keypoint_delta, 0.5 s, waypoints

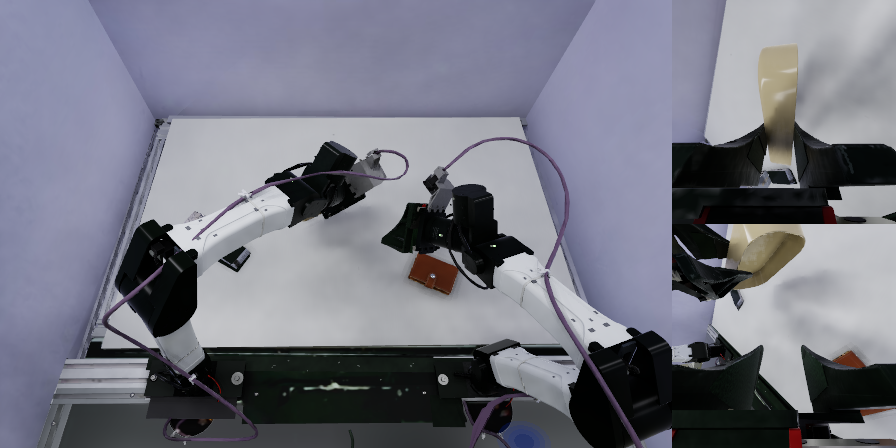R 133 711 382, -66 53 54, 74 57 35, 57. L -5 701 486, 33 71 62, 48 44 -76, 35. Camera 849, 0 86 50, 100 0 0

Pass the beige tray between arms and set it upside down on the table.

R533493493512564444525515501 L505543502509460542548446510
